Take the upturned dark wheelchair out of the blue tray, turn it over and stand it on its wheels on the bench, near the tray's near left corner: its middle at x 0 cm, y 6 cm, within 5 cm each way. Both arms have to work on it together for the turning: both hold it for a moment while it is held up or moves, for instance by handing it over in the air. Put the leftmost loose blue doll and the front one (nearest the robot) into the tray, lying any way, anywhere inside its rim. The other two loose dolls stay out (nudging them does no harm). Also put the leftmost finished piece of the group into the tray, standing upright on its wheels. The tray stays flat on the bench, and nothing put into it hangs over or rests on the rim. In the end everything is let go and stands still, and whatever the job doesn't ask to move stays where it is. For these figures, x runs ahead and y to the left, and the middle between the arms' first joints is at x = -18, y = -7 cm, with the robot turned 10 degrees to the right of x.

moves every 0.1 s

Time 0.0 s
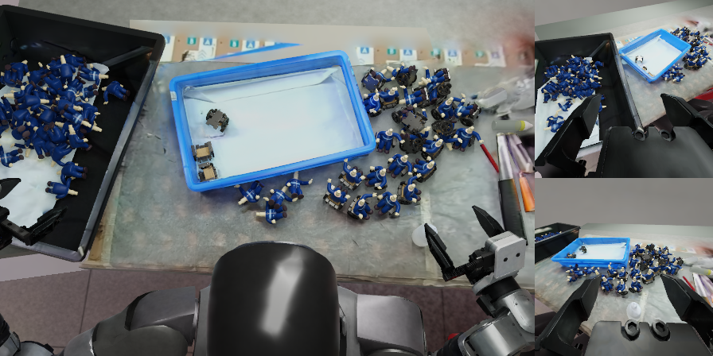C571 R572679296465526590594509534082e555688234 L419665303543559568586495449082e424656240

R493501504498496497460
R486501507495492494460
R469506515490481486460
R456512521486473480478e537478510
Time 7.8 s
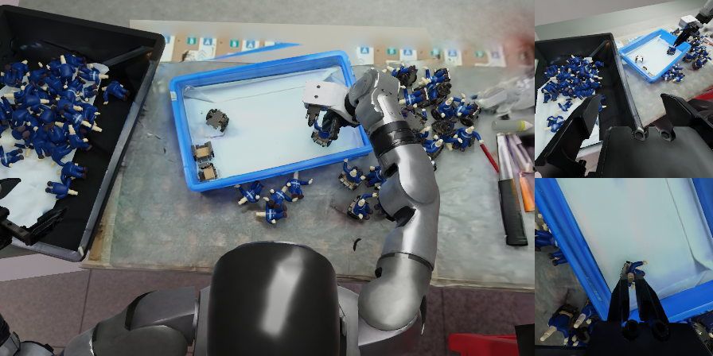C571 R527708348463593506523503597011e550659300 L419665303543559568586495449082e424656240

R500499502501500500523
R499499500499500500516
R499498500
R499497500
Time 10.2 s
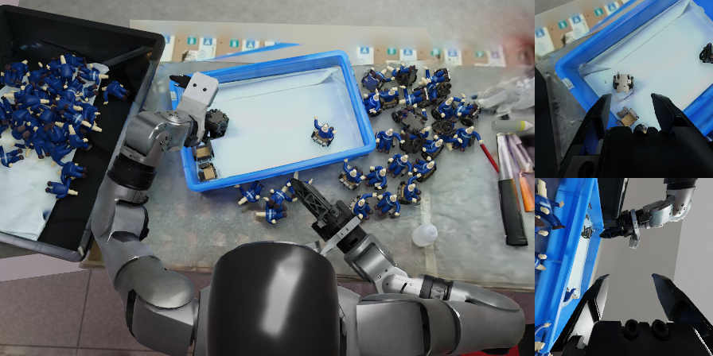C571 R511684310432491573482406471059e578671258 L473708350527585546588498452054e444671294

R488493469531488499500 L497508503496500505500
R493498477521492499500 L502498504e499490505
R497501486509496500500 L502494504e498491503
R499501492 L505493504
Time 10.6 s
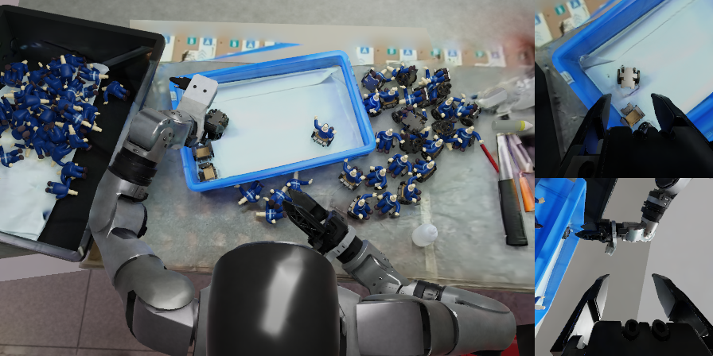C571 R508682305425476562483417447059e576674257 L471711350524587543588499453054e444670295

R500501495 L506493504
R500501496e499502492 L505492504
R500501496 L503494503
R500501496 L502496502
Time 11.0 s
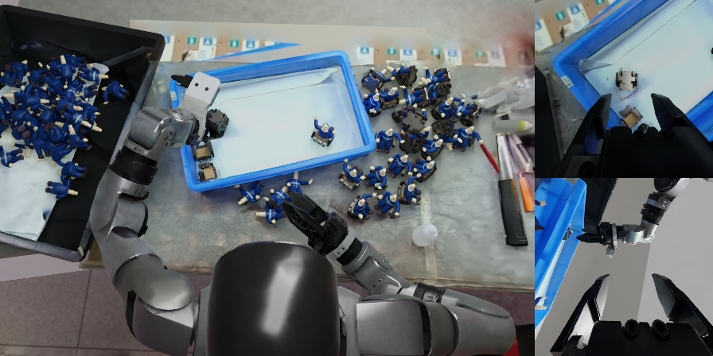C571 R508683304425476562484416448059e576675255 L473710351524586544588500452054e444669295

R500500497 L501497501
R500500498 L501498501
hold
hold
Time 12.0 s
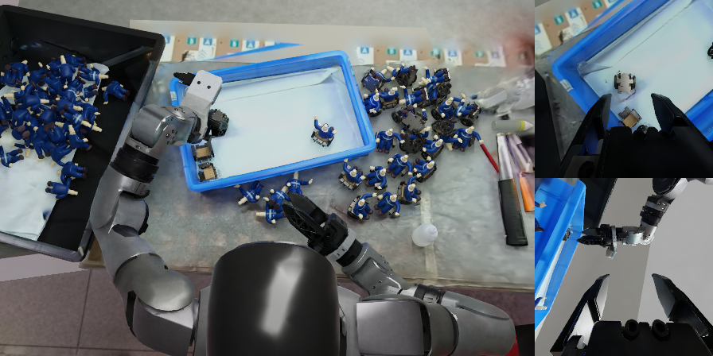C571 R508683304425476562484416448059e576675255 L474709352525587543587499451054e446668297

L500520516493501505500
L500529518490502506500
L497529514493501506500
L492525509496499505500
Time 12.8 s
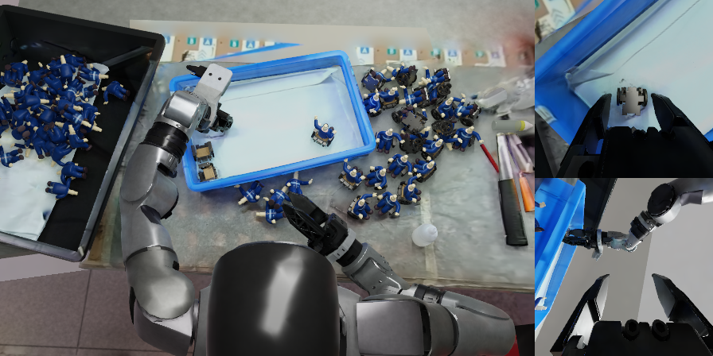C571 R508683304425476562484416448059e576675255 L475720358521591535586499450054e457665303

L499501501500501501460
L500501501500501501460
L499501500500501501460
L499500500500500501461
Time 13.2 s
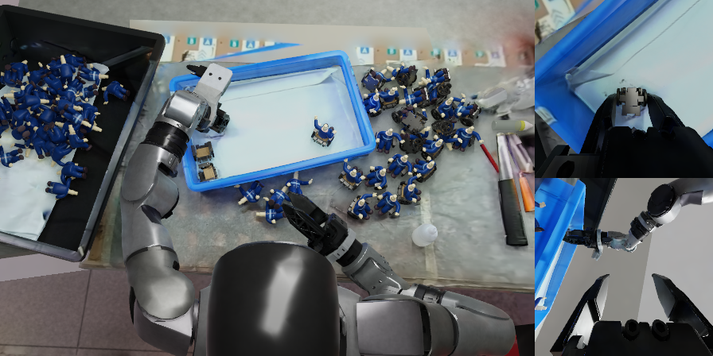C571 R508683304425476562484416448059e576675255 L475720359521591535586499449039e457665303

L500500500500500501461
L499501500500500501461
hold
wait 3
L500496499
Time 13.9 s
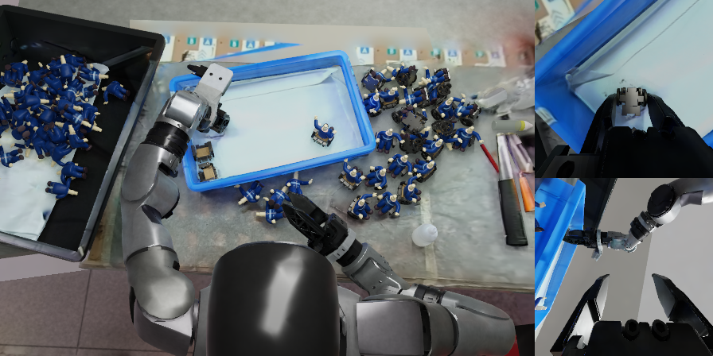C571 R508683304425476562484416448059e576675255 L475720359521591535586500449039e456664303

L500492498500500498490
L504478489499502489490
L509467482499504479490
L518457467497508465490
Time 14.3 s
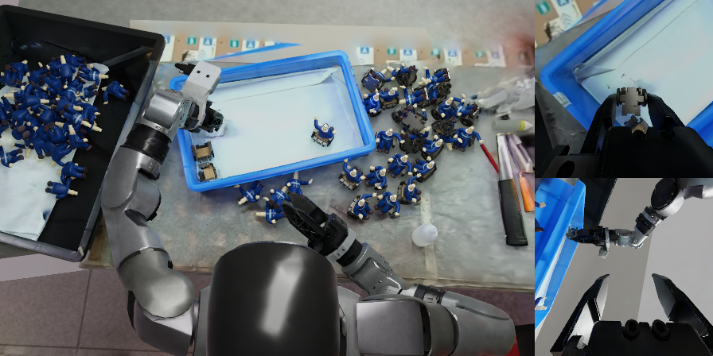C571 R508683304425476562484416448059e576675255 L473713355532589533585488448039e449664300

L526451458496511456490
R499500501500499500500 L528445454497511451490
R498499503500498500500 L530442454498511449490
R492497511500490501500 L529439454499511449490
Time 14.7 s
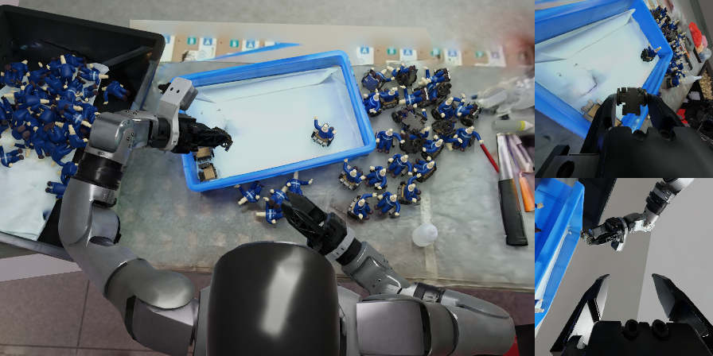C571 R507682304423475559486417446059e576675257 L480699338577561520560443445039e435666289

R487496518499483501500 L526436455500510449490
R484497524498478501500 L523439459500509452490e491519471
R485498525497477501500 L520442463501508456490e497523475
R490499520497484501500 L513456475502505469490
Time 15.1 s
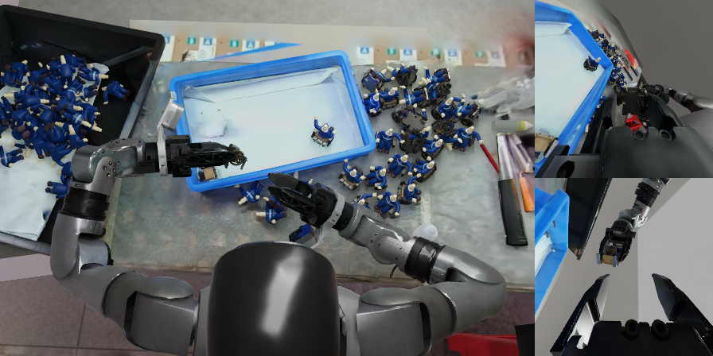C571 R501680311410473536502418443059e574673270 L488682324598514510518418445039e431672280

R496501514496491500500 L506470484502503481490
R501501509497497500500 L503482493501502490490
R502498507 L501490497501501494490
R502498506 L500494498500500496490
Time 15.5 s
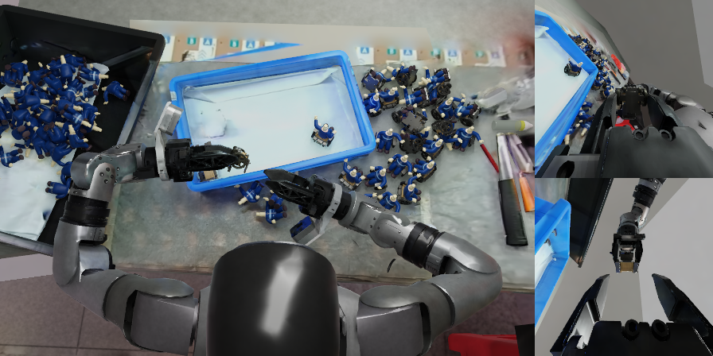C571 R500681313408475530505416446059e573672273 L490677321600504508507418444039e431674278

R502497506 L499495499
R502497506 L498496499
R502496506 L498496499
R502497504 L499497499
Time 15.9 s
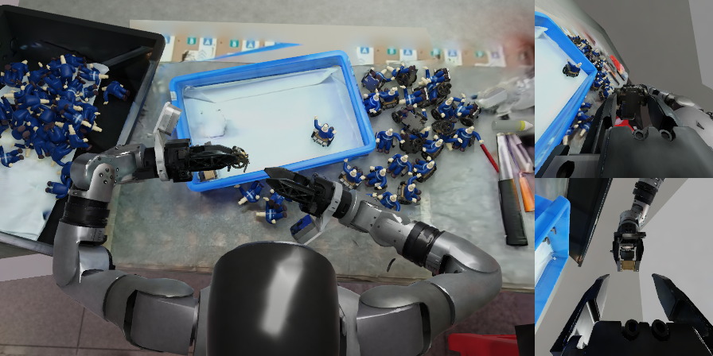C571 R500680313408474531505416446059e573672273 L489676321600502508506417444039e431674277

R501498503 L499497499
R501499502
hold
hold
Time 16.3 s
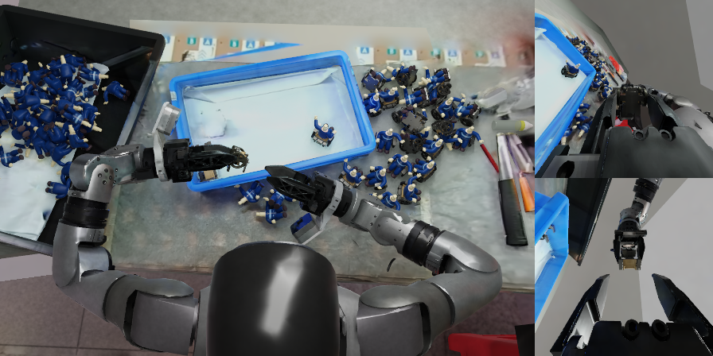C571 R501680314409474532505416446059e573672274 L489676321600501508506417444039e431674277

hold
R496499500501501501500
R493499501
R485497502501502501500
R480497502501502501500
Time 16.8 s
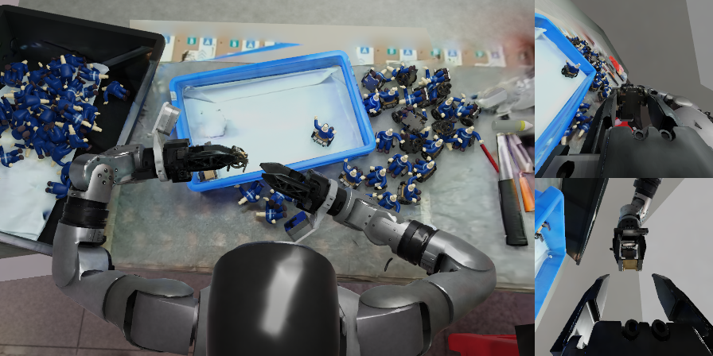C571 R498679315410472534506416446059e571674275 L489676321600501509506417444039e431674277

R479496502
R481496501
R485497501
R488498501
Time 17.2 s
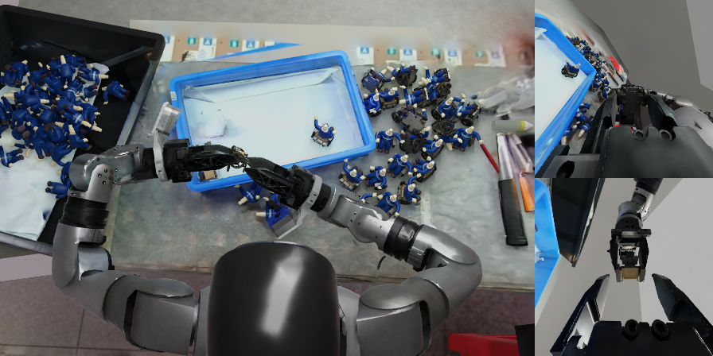C571 R492677317411471534506417445059e568676277 L489676321600501509506417444039e431674277

R493500500
R496501499
R497502498
R497501498
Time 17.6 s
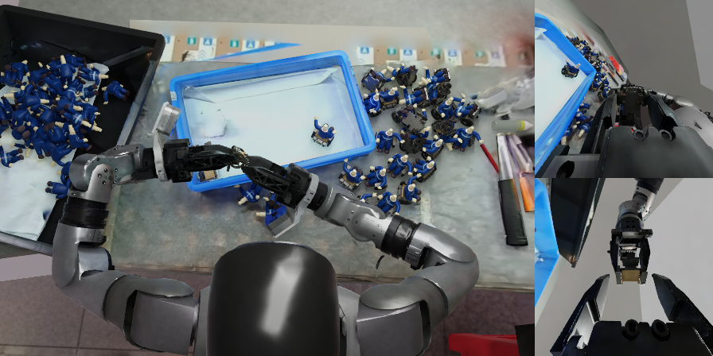C571 R491677317411471534506416445059e567676278 L489676321600501509506417444039e431674277

R498501498501500499460
R498501498501500499460
R498500498500499500460
R499501498500499500461
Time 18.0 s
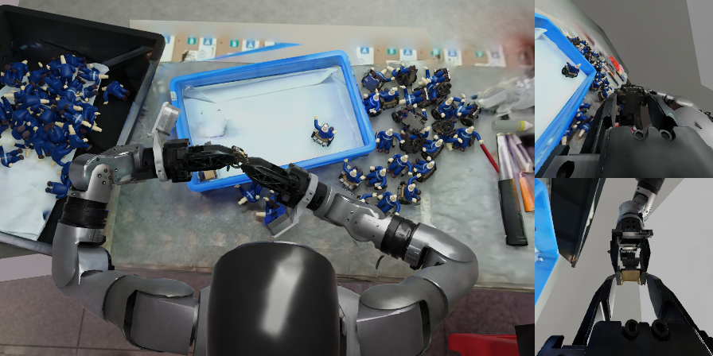C571 R491677317411471535505417445040e567677278 L489676321600501509506417444039e431674277

R499501498500499500461
R499501498500499500461
R499501498
R499501498
R499501498
hold
L501500500500500500525
L501500500500500500525
L501500500500500500521
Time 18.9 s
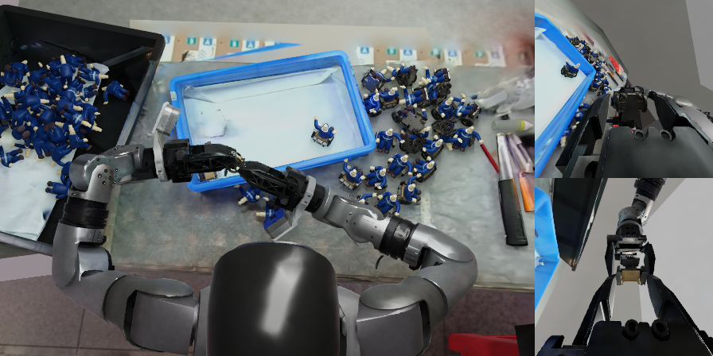C571 R490678316410472532506417445040e567677278 L489676321600501508505417444060e431674277

R503497504 L500501500500500501505
R503498504
R502498503
R501498502
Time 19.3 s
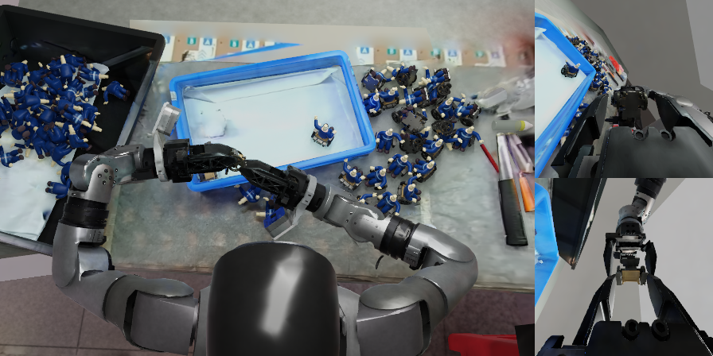C571 R490677316410472533506417445040e567677278 L489676321600501508506417444063e431674277

R503500500 L496500500
R505502499500501499490 L491500499
R503512495500498490490 L480501499502501504500
R501521492501496481490 L471504500504501508500
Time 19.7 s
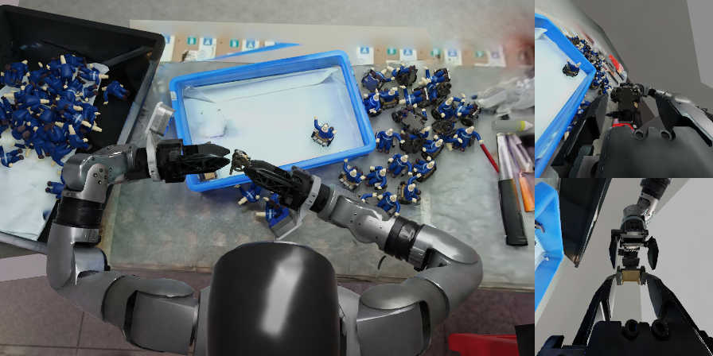C571 R492679316409478534500416445040e569675278 L485675320600503507507418443063e430671277

R492534488501492467490 L466508504509503519500
R486542485501490459490 L465511507513505529500
R482546482501489454490 L465516513517506537500
R482549481501490453490 L465521515518507541500
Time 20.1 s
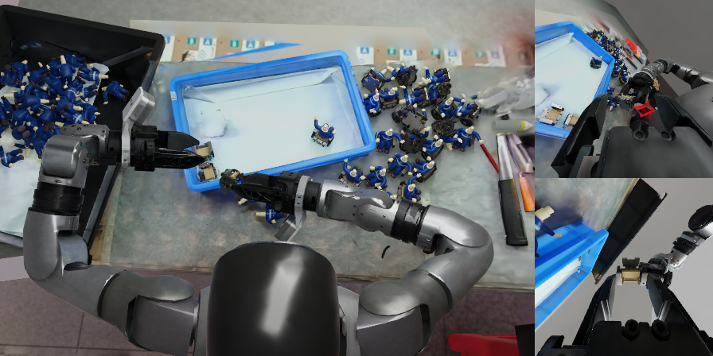C571 R487692312406523523467425443040e568668285 L474677324594534504526437427063e427661279

R481548479501490452490 L465525518519508543500
R482546478500490452490 L464526519519507544500
R482542477499491451490 L466527519518507543500
R482540479500492450490e428491529 L467525519518507543500
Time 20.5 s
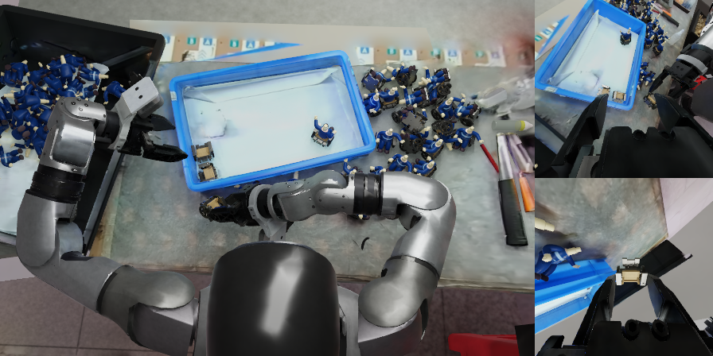C571 R477704305431571511441453435040e552662297 L463685331567573510539475411063e428654282

R481534480501493450490e414487518 L474520515515506534500
R481527481502494450490 L480515511511504525500
R484521485502496456490 L488508507506502514500
R488519489501499461490 L492503505504500507500
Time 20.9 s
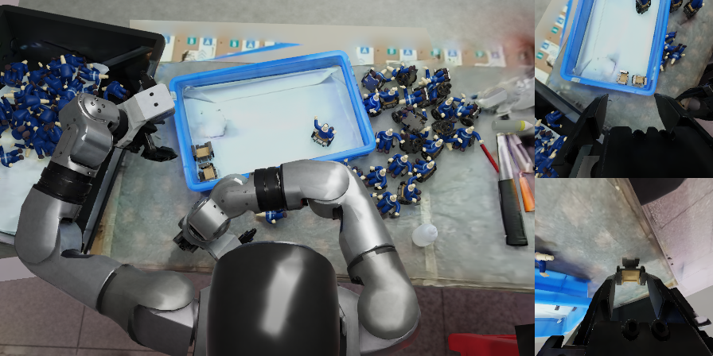C571 R466712295477597506435489425040e520657300 L459689334548586516537496407063e428653283

R496517500501502475490 L495500503502499503500
R501515506500504486490 L496500502
R505511510500504494490 L496499502
R503508506501502497490 L495499503
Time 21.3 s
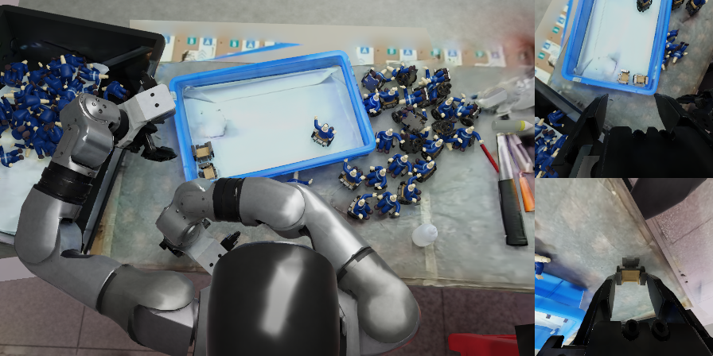C571 R465716294494600505432499426040e507656293 L458689334547587516537498407063e428653283

R503504506 L496499502
R502502505 L497499502
R502501505
R502501505
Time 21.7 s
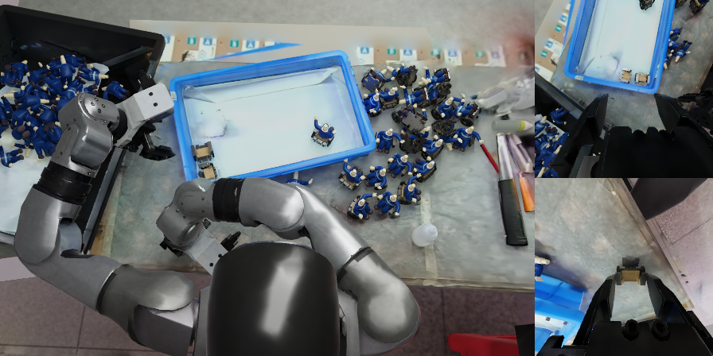C571 R465717294494600504432499426040e507656292 L457689335546587517538499407063e428653283

R502501505
R502501504
R501501503
hold
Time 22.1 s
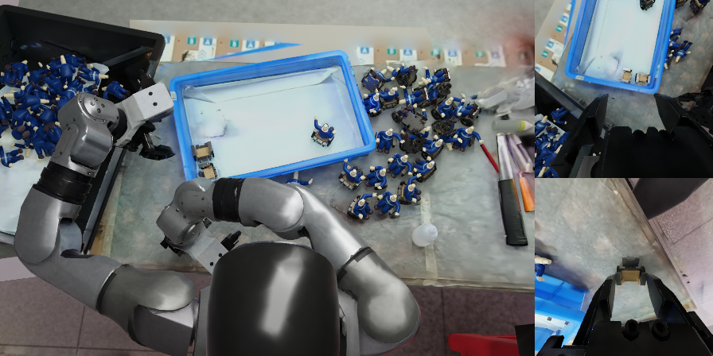C571 R465717294494600505432500427040e507656292 L457689335546587518538499407063e428653283

R501500502
hold
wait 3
R500500501500501500525
R500500501500500500525
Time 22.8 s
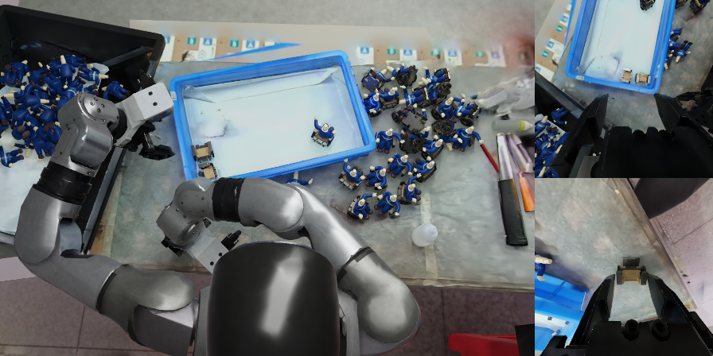C571 R465717295495600506432501427051e507656292 L457689335546587518538499407063e428653283

R500500500500500500520
R499500498
R499500498
R499500497
R499500498
R500495498
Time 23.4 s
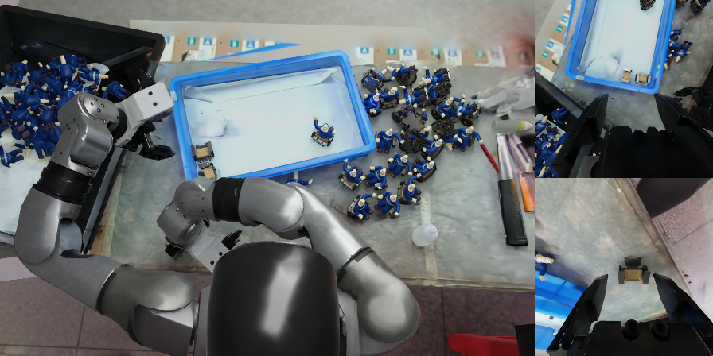C571 R466717295495600506432501427063e507655293 L457689335546587518538499407063e428653283

R500491498
R503478498
R504467497
R519463499499503501500
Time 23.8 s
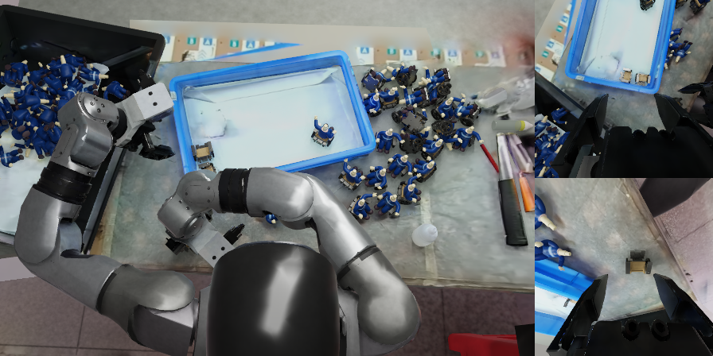C571 R468709297496600508431503428063e512652296 L457689335546587518538499407063e428653283

R531466499499505502500
R547475501500508503500 L507502496501502500460
R553481500501507503500 L513504491501504501460
R558485502502508503500 L529511480502509502470
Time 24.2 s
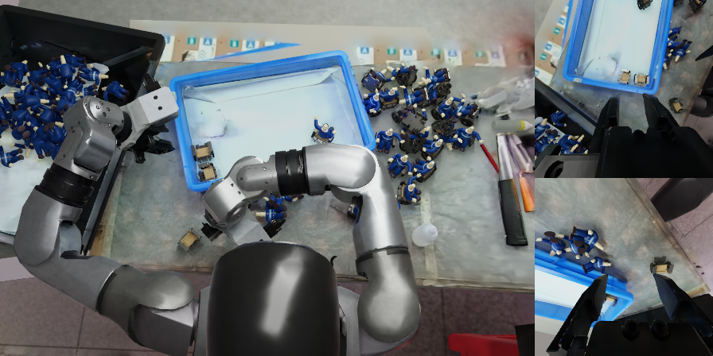C571 R486702301495599511422503438063e532649303 L460690333545588518535501406027e428654282

R558485503502507503500 L541515472503512502489
R558486504502508504500e564485493 L548523466504515502500
R558487505502507504500e563483484 L550528465505516502500
R558489505502507503500 L549534465505516503500
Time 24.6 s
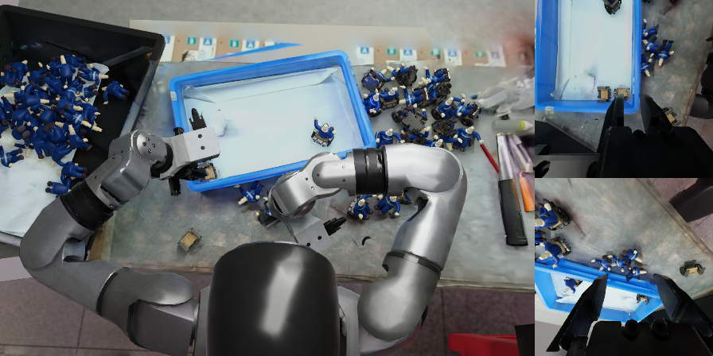C571 R510697304495599515413503450063e556645299 L476699322546587515518507402020e428659281

R558490506502506503500 L547537466505516504500
R557489509503506503500 L539539469504515504500
R558490511504507503500 L532538474504513505500
R558491511504507502500 L519528482502508504500
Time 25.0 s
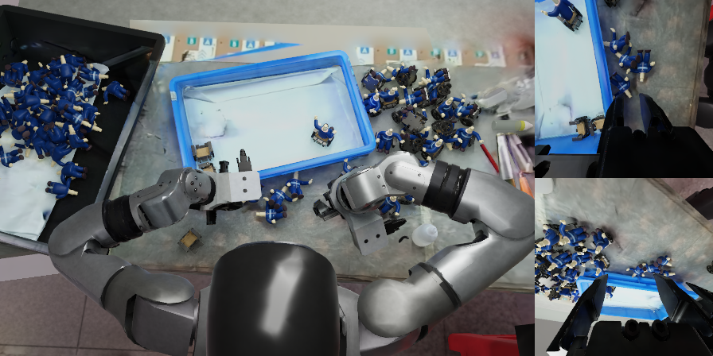C571 R533694306494598518408501462063e574640284 L490710313546588512501514401020e433668285

R559492513504507502500 L510518487500505503500
R551493513504506502500 L502509493500502502500
R545495512503505501500 L502505494
R527497509502503501500e505502486 L501504495
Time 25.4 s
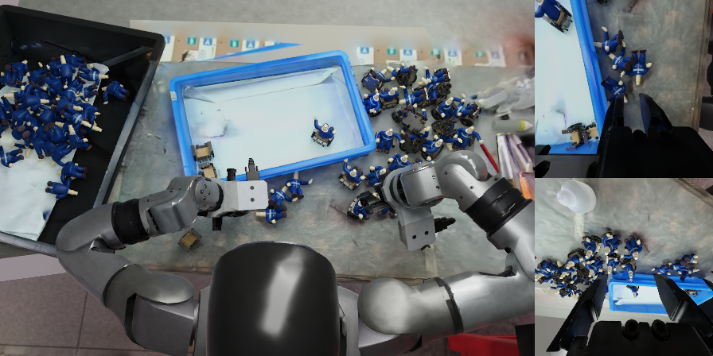C571 R550693308493597521405500470063e580637272 L491713311545589513499515401020e434670285

R515498506e503503494 L501503495
R504497505 L501503495
R502495505503500500500 L501503495
R502497503 L501502496
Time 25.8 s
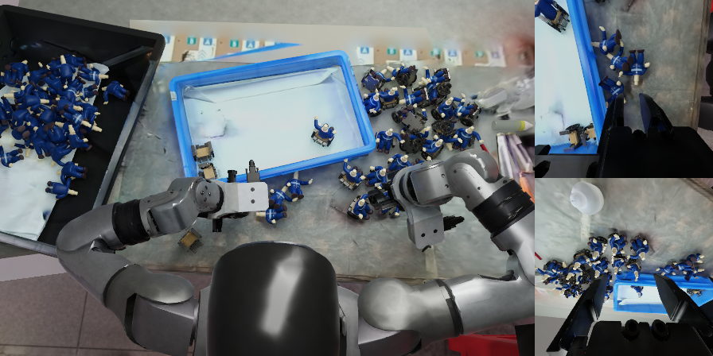C571 R552693309493597522404500470063e580638270 L492713311545589512498514401020e434670285

R501498502 L501501498
R501498502
R501498502
hold
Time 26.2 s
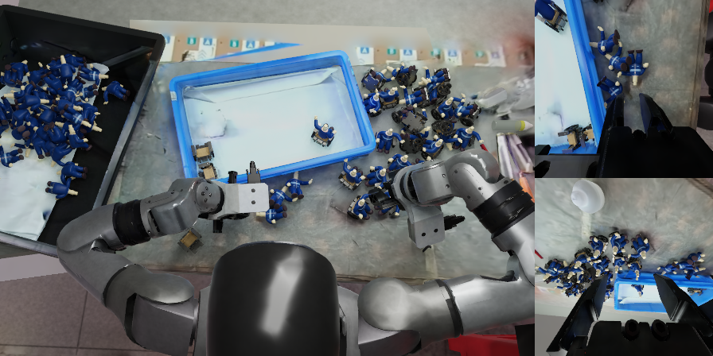C571 R553692310493597523404500471063e580638270 L492713310544589511498514401020e434670285

hold
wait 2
L502503499
L504506498
L507513497
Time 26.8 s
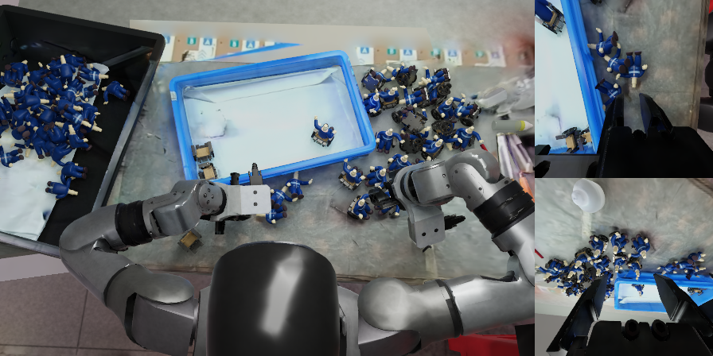C571 R553692310493597523404500471063e580638270 L493715310545589511497514401020e435672285

L510519497500499499500
L510521499
L509519501
L506515502
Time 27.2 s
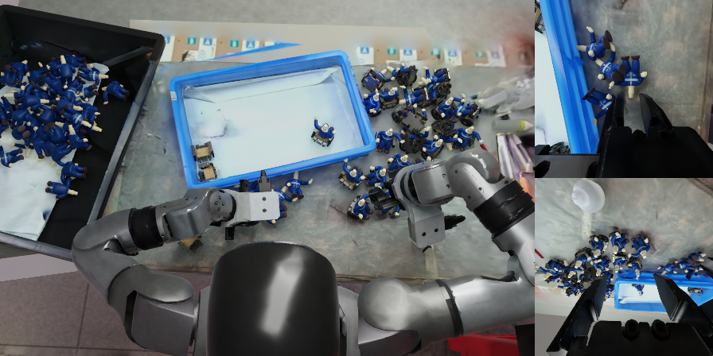C571 R553692310493597523404500471063e580638270 L497721309546588512498514401020e438676285

L504512502
L502508501
L501504500
L501502500
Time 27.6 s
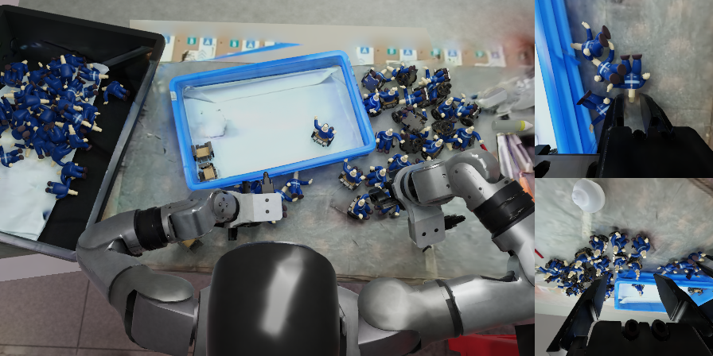C571 R553692310493597523404500471063e580638270 L497723309545588512498514401020e439677285

hold
L500501500500500500480
L500501500500500500480
L500500500500500500489
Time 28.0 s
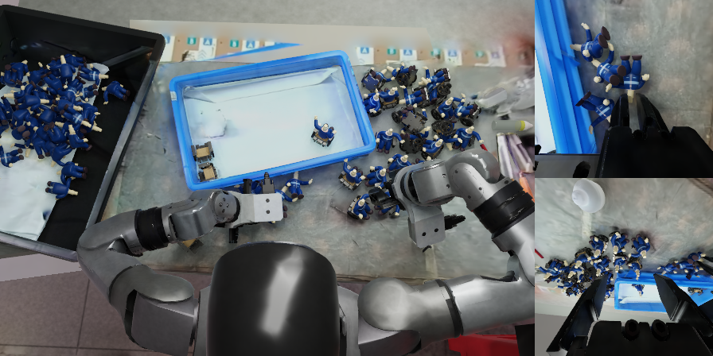C571 R553692310493597523404500471063e580638270 L498724309545588512498514401011e439677285

L500500500500500500490
L500500500500500500490
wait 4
L499500498
L498499496
L497494492
L496488490
L498471495
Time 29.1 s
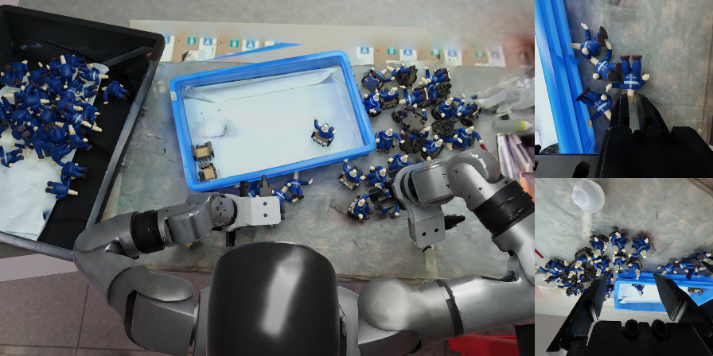C571 R553692310493597523404500471063e580638270 L496721307545588513498515401011e438676285

L500458499
L501452514499502500490
L500454525498503500490
L501470542497502500490
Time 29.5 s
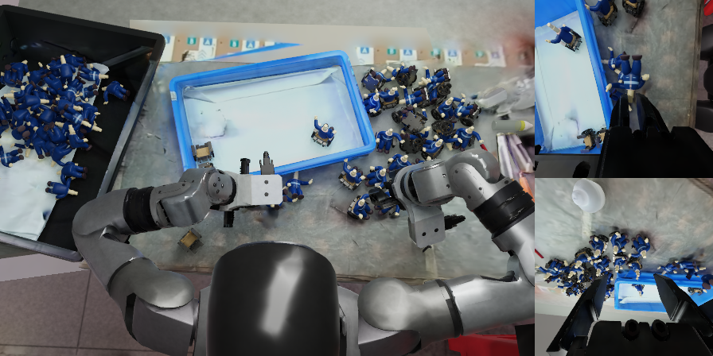C571 R553692310493597523404500471063e580638270 L497705314545588513495517401011e440668292

L501484552497502499490
L502505558497502499490
L501516561499503500490
L500531553
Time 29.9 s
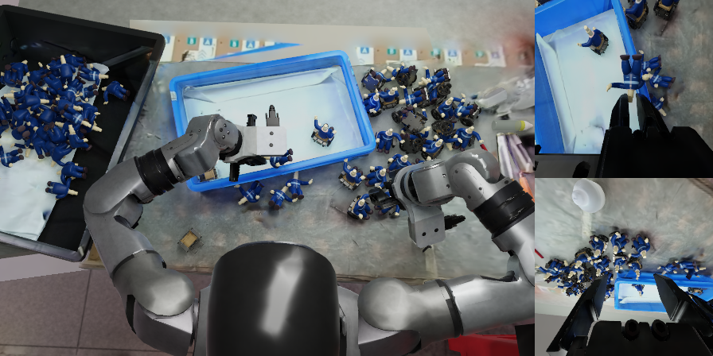C571 R553692310493597523404500471063e580638270 L500707333547588508492513401011e446664299

L496539547501502501490
L496538531
L495533520502501501490
L495521510
